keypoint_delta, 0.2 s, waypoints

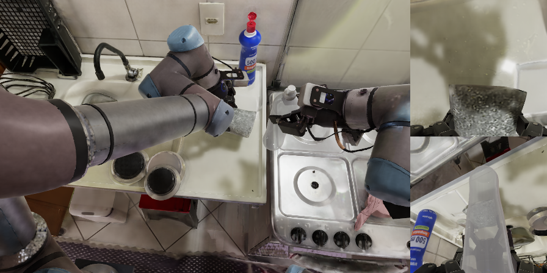R 156 533 362, -61 65 46, -60 0 -80, 60. L 46 686 437, 38 91 -14, 34 0 94, 77. Camera 835, -4 88 48, 100 5 0

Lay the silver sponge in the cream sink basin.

R500500500476500468524500532 L500492500487500462514500538
